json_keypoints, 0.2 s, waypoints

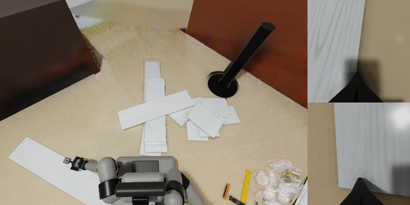R -407 -224 25, -16 54 -83, 80 -42 -43, 0. L 173 630 14, 22 65 -73, 95 -31 0, 0. Camera 34 -36 1331, 49 -3 -87, -2 -100 2
{"right": {"points": [-387.7, -288.5, 124.1, -414.7, -219.8, 28.9, -398.7, -228.3, 20.4]}, "left": {"points": [146.9, 552.1, 101.9, 182.4, 626.7, 14.3, 163.4, 632.9, 14.2]}}

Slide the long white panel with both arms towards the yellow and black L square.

{"right": {"points": [-410.7, -261.2, 131.0, -434.7, -191.9, 35.5, -420.9, -202.9, 26.2]}, "left": {"points": [146.8, 552.2, 102.0, 182.4, 626.7, 14.3, 163.4, 632.9, 14.2]}}
